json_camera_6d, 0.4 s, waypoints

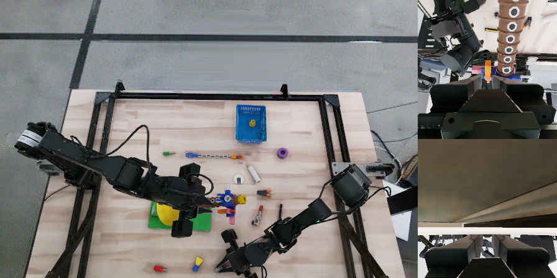R 39 414 950, -79 53 30, 42 83 -38, 11. L -2 184 793, 77 37 52, 10 -87 47, 15. Camera 1045, 0 -42 -91
{"right": {"position": [0.039, 0.414, 0.950], "rotation": [0.450, 0.172, 0.876, 0.416, 0.828, -0.376], "gripper": 0.011}, "left": {"position": [-0.002, 0.184, 0.793], "rotation": [-0.630, 0.314, 0.710, 0.099, -0.874, 0.475], "gripper": 0.015}}

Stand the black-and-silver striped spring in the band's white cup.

{"right": {"position": [0.040, 0.402, 0.932], "rotation": [0.452, 0.175, 0.875, 0.412, 0.829, -0.379], "gripper": 0.000}, "left": {"position": [-0.002, 0.184, 0.793], "rotation": [-0.631, 0.319, 0.707, 0.090, -0.875, 0.475], "gripper": 0.014}}
